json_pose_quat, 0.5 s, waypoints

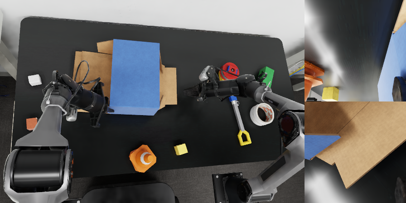R 376 -179 51, 13 70 -70, 62 -61 -50, 0. L 323 129 77, -11 -60 -79, 99 -17 -1, 3. Camera 163 197 850, 22 -27 -94, -12 -96 25
{"right": {"position": [0.376, -0.179, 0.051], "rotation": [0.340, -0.878, -0.283, -0.182], "gripper": 0.000}, "left": {"position": [0.323, 0.129, 0.077], "rotation": [0.205, 0.723, 0.610, -0.250], "gripper": 0.003}}

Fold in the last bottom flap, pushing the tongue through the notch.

{"right": {"position": [0.371, -0.137, 0.029], "rotation": [0.358, -0.871, -0.279, -0.188]}, "left": {"position": [0.327, 0.123, 0.093], "rotation": [0.225, 0.717, 0.607, -0.260], "gripper": 0.000}}
